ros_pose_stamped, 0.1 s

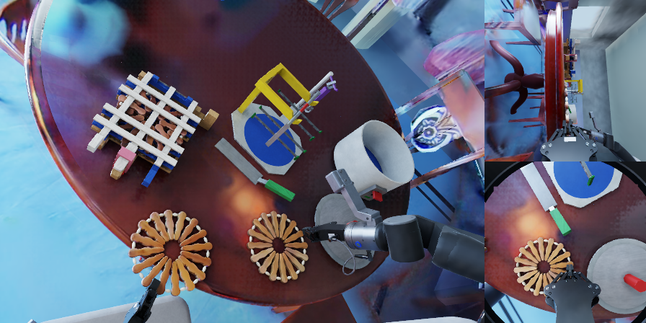R 266 -380 36, 31 5 -95, 16 -99 0, 0. L 208 3 3, 78 -62 0, 0 0 100, 6. Camera 136 197 697, 38 -51 -77, -22 -86 46
right_pose: {position: {x: 0.2662, y: -0.3797, z: 0.0357}, orientation: {x: -0.984, y: -0.078, z: -0.157, w: 0.015}}
right_gripper: {position: 0.0000}
left_pose: {position: {x: 0.2079, y: 0.0029, z: 0.0031}, orientation: {x: 0.637, y: 0.307, z: 0.306, w: 0.637}}
left_gripper: {position: 0.0059}

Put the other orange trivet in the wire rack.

right_pose: {position: {x: 0.2633, y: -0.3950, z: 0.0338}, orientation: {x: -0.985, y: -0.066, z: -0.158, w: 0.013}}
left_gripper: {position: 0.0000}
